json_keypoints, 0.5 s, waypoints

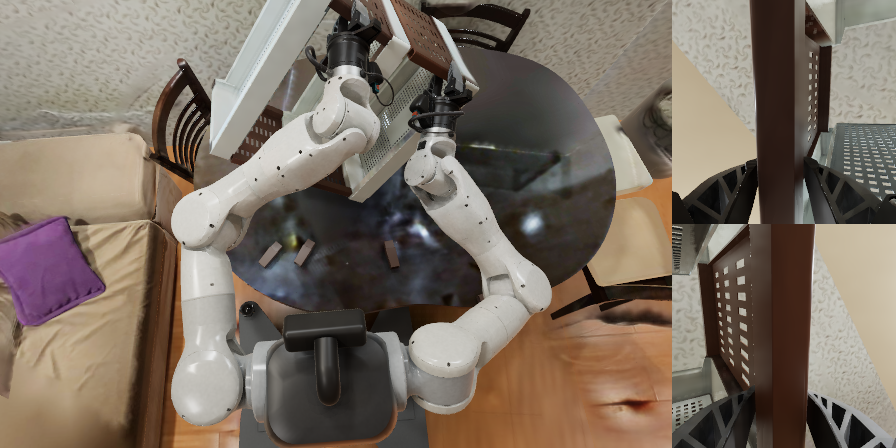R 621 -308 529, 96 -23 18, -28 -54 79, 30. L 646 -82 685, 99 -10 5, 10 65 -75, 28. Camera -17 -11 1259, 37 -3 -93, -7 -100 0
{"right": {"points": [506.3, -280.5, 507.4, 628.1, -293.9, 509.1, 614.4, -321.1, 548.7]}, "left": {"points": [526.8, -69.4, 679.4, 648.5, -66.3, 667.2, 643.6, -97.3, 703.3]}}

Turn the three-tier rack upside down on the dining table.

{"right": {"points": [527.4, -204.2, 559.9, 645.5, -214.0, 581.0, 640.2, -216.0, 600.2]}, "left": {"points": [542.7, 63.1, 608.6, 662.9, 58.0, 610.7, 660.8, 54.2, 630.2]}}
